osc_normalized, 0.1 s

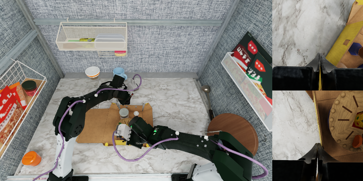R 179 -5 70, 17 60 -78, 98 -20 6, 0. L 449 13 67, 29 -60 -74, -88 -48 5, 0. Camera -76 -17 806, 65 -2 -76, -2 -100 1

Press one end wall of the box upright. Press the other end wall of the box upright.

[0.000, 0.000, 0.000, 0.003, 0.004, 0.007, 1.00, -0.019, 0.000, -0.003, 0.005, -0.003, 0.000, 1.00]
